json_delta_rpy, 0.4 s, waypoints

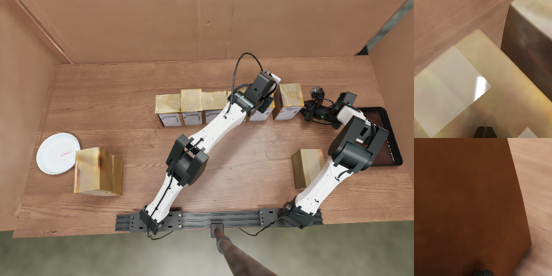R 468 -361 50, 57 69 -45, 62 -72 -31, 0. L 459 -185 155, 52 -48 -71, -68 -73 0, 0. Camera 34 43 908, 32 0 -95, -3 -100 -1

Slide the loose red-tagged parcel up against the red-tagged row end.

{"right": {"position": {"x": -1.9, "y": 29.8, "z": 15.4}, "rotation": {"roll": 1.9, "pitch": 0.2, "yaw": -0.5}}, "left": {"position": {"x": -0.1, "y": 0.9, "z": -4.8}, "rotation": {"roll": 0.8, "pitch": 0.8, "yaw": 0.0}}}
